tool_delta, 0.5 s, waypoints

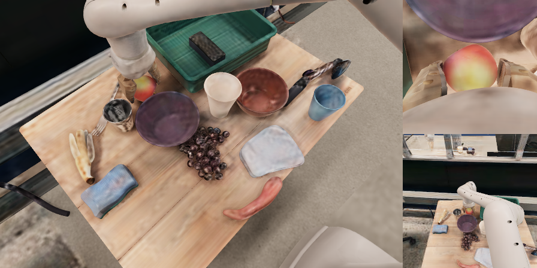R -156 581 437, 0 100 0, -77 0 -64, 72. Camera 616, 0 89 45, 100 0 0

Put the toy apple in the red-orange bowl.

R527468422500499496459
